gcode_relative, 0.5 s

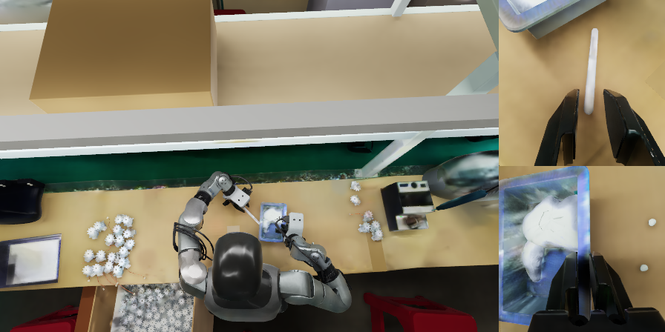R 190 -138 59, 55 20 -81, -5 -96 -27, 8. L 259 11 30, -46 -52 -72, -76 64 2, 21. Camera 44 -20 1141, 33 2 -94, 3 -100 -1

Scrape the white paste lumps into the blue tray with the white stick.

T1 G91 G1 X0.0 Y0.0 Z0.0 A0.0 B0.0 C0.0 S0.0
T2 G91 G1 X-1.3 Y-0.5 Z-16.4 A0.1 B-0.3 C0.0 S20.4
